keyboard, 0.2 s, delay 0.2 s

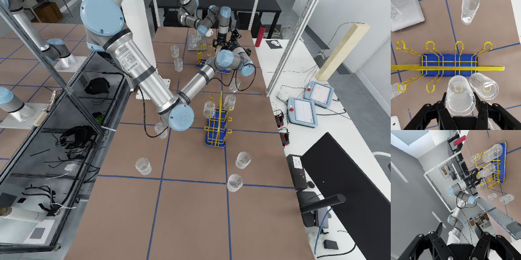R 192 497 1039, -25 -5 97, -50 86 -8, 88. L 224 792 1384, 0 100 0, 95 0 -30, 71. Camera 1004, 1 82 57, 100 -1 0

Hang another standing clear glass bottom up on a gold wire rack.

R> x1 L> f12 x31
